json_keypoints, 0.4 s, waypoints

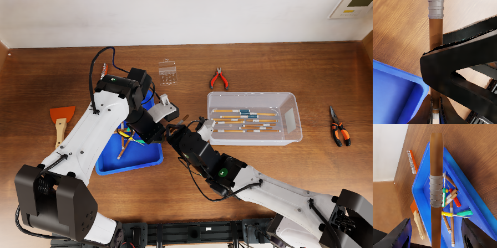R 293 59 155, 69 51 -51, -32 -42 -85, 45. L 272 99 152, -19 -37 -91, -72 -57 39, 7. Camera 67 30 794, 37 -2 -93, -3 -100 1
{"right": {"points": [209.6, -1.6, 216.4, 303.3, 72.8, 182.5, 282.6, 45.3, 127.4]}, "left": {"points": [294.9, 143.0, 261.5, 262.0, 90.9, 157.6, 281.6, 106.5, 147.2]}}

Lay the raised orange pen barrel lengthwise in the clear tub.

{"right": {"points": [212.1, 1.6, 215.8, 305.6, 76.5, 182.3, 285.3, 47.9, 126.4]}, "left": {"points": [294.9, 143.0, 261.6, 264.6, 93.0, 156.3, 279.0, 104.5, 148.6]}}
